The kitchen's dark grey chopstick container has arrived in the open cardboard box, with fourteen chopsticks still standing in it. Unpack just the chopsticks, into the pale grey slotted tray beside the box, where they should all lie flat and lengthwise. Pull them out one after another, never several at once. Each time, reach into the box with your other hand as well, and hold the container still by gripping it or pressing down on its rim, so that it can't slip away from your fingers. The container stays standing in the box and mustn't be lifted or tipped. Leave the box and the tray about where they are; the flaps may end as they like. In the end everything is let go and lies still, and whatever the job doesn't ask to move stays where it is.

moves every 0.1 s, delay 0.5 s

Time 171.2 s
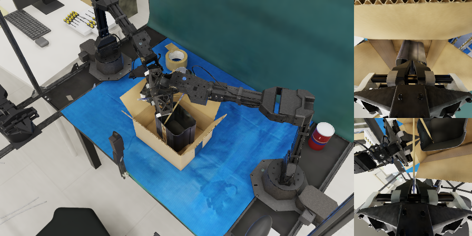C554 R475704417456580541531557424004 L486742440520595475566506575000

R541520540508470489497 L499506503
R540521540508471490497 L499506503
R539523539508471489497 L499506503
R537527539508470489497 L499506503
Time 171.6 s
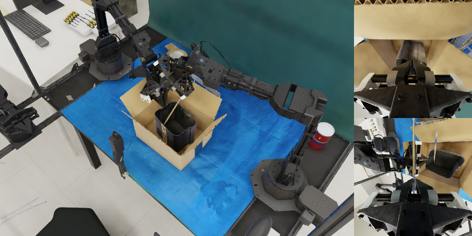C554 R487700429456580540562560449004 L486742440520595475566506575000

R536531539507470488497 L499506503
R535533536506470488497 L499506503
R533531535507470489497 L499506503
R527532531508471490497 L499506503
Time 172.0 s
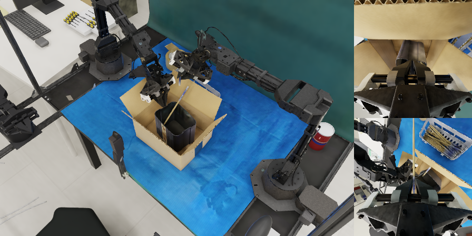C554 R504707446454583532586551491004 L486742440520595475566506575000

R523533528508472490497 L499506503
R517530521506476492497 L499506503
R513526516505480493497 L499505503
R507517511504487496497 L499506503
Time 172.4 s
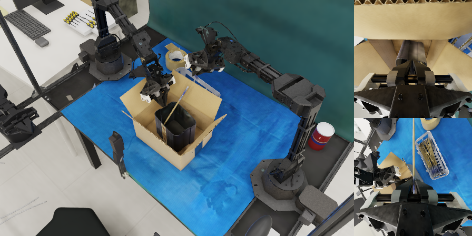C554 R518718460458588524589534531004 L486742440520595475566506575000

R504510507503491498497 L499506503
R501503504502496500497 L499506503
R499499502 L499506503
R498498501 L499505503
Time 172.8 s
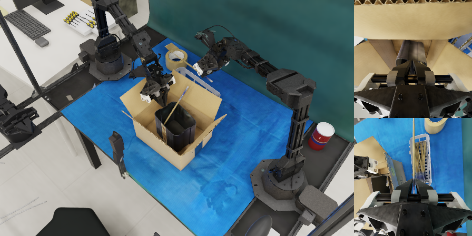C554 R527730470463591518576519562004 L486742440520595475566506575000

R498498500 L499506503
R498498500 L499506503
R498498500 L499506503
R498498500 L499505503
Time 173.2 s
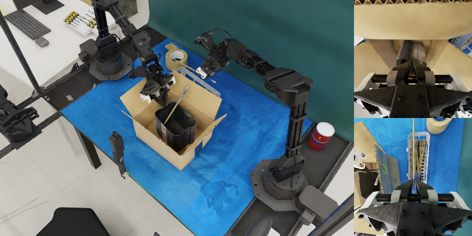C554 R529734472465592517570514570004 L486742440520595475566506575000

L499506503
L499506503
L499506503
L499506503
L499505503
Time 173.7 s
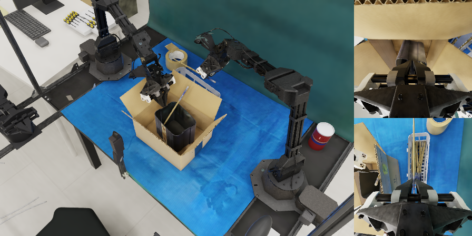C554 R529734472464592517570514570004 L486742440520595475566506575000

L498506503
R501507499499500499497 L498506503
R502513499498500498497 L498506503
R504532497496499496497 L499506503
R506547495494499494497 L499506503
R505556493494499493497 L499506503
R502556492494499493497 L499506503
R500549493499499495497 L499506503
R497543492502498498497 L499506502
R496536492506498501497 L498506503
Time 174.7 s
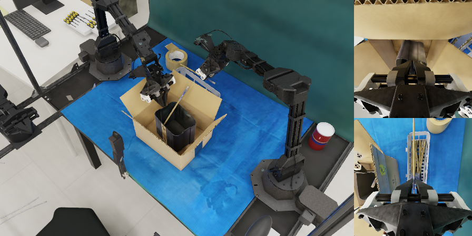C554 R529739473465592516570514570004 L486742440520595475566506575000

R497534492507498503497 L499506503
R498526493506499503497 L499505503
R498521493504499502497 L499506503
R499514492502499501517 L499506503
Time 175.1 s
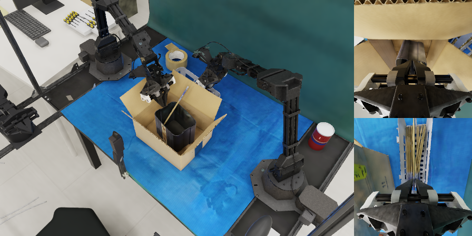C554 R530753473470595513571513569004 L486742440520595475566506575000

R499511492499499500517 L499506503
R499509491498499499513 L499506503
R499508492 L499506503
R499507492 L499505503
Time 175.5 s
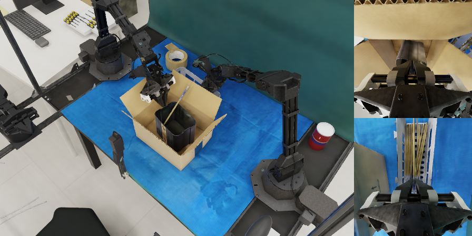C554 R529763473466591523570508571004 L486742440520595475566506575000

R499508492 L499506503
R500506493 L498506503
R500496496 L499506503
R501487499 L499506503
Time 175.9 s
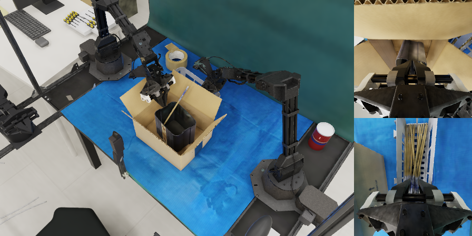C554 R529764473465590525570507571019 L486742440520595475566506575000

R502467503 L499506503
R502449506 L499506503
R506438513504496501500 L499506503
R510437516506491499500 L499506503
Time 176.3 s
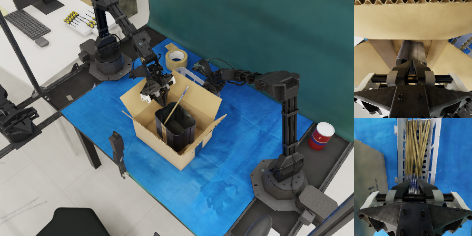C554 R529766471466591523569508572019 L486742440520595475566506575000

R509438511509482494500 L498506503
R506437503512476490500 L499506503
R497440493514472487500 L499506503
R490443485515470486500 L499506503
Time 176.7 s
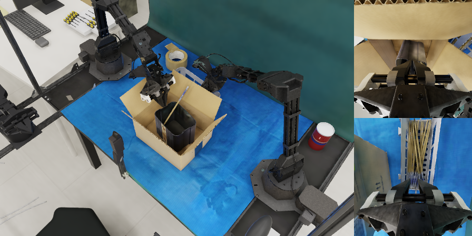C554 R529759470467592520568509573019 L486742440520595475566506575000

R483447479516469485500 L499506503
R483448478517469485500 L498506503
R483452476517470485500 L499505503
R483455476517470485500 L499506503
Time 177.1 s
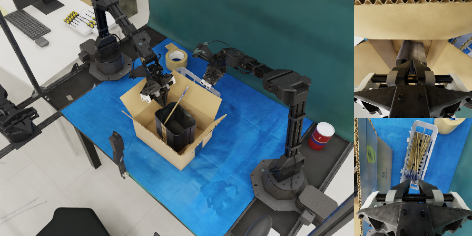C554 R532742471472594520550497587019 L486742440520595475566506575000

R482462474517470484500 L499506503
R481469473516470484500 L499505503
R480481471516470484500 L499506503
R480492469516470484500 L499506503
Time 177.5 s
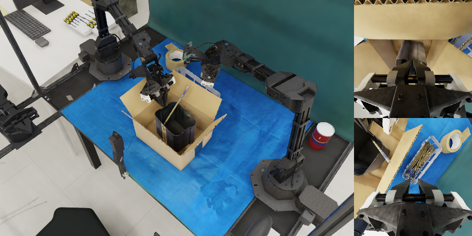C554 R527727464482595526510476597019 L486742440520595475566506575000

R479501469516470484500 L499506503
R479506470516470484500 L499506503
R480512476514473485500 L499506503
R482515481513475486500 L499506503
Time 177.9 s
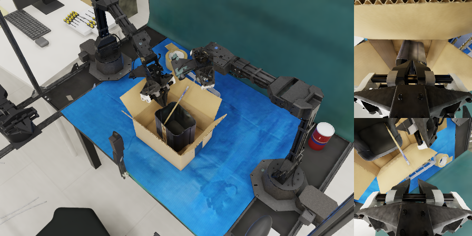C554 R520717454489592537467461586019 L486742440520595475566506575000

R486521494510482490500 L499506503
R489526504508487493500 L499506503
R494525510504493495500 L499506503
R497519511502497497500 L499506503
